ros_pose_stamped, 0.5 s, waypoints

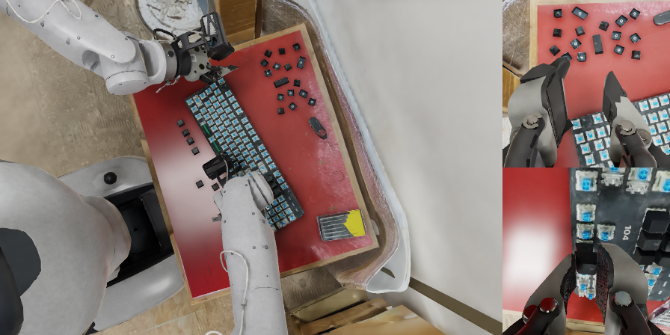R 372 -49 66, 1 0 -100, 99 17 1, 14. L 460 248 212, 82 -11 -57, -12 -99 1, 23. Camera 383 -48 1068, 3 7 -100, 92 -40 0
right_pose: {position: {x: 0.3719, y: -0.0485, z: 0.0657}, orientation: {x: 0.645, y: 0.764, z: 0.003, w: 0.003}}
right_gripper: {position: 0.0144}
left_pose: {position: {x: 0.4597, y: 0.2475, z: 0.2124}, orientation: {x: 0.884, y: -0.053, z: 0.463, w: 0.033}}
left_gripper: {position: 0.0231}

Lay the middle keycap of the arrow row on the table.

right_pose: {position: {x: 0.2930, y: 0.0007, z: 0.0606}, orientation: {x: 0.655, y: 0.756, z: 0.004, w: 0.006}}
right_gripper: {position: 0.0000}
left_pose: {position: {x: 0.4598, y: 0.2474, z: 0.2126}, orientation: {x: 0.884, y: -0.053, z: 0.463, w: 0.033}}
left_gripper: {position: 0.0226}
